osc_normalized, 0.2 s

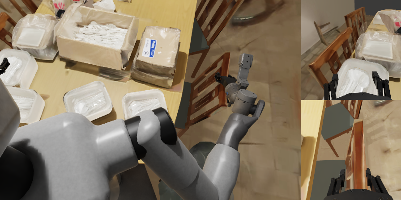R 190 -680 118, 68 -38 -63, -52 -85 -5, 42. L 570 222 154, 95 -15 -28, -15 -99 0, 72. Camera -73 -184 858, 34 -18 -92, -37 -93 5

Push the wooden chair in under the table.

[-0.001, -0.007, 0.003, 0.001, 0.002, 0.001, 1.00, 0.000, 0.000, 0.000, 0.000, 0.000, 0.000, -1.00]
